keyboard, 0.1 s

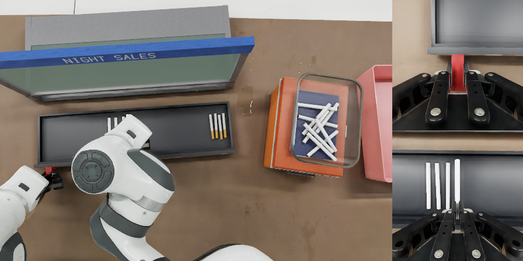R -166 808 90, -4 97 24, 100 2 9, 7. L -383 833 2, -3 94 34, 100 0 8, 18. Camera 877, 2 99 15, 100 -2 0

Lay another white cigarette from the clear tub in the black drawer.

R> f4 s1 x7 L> x18
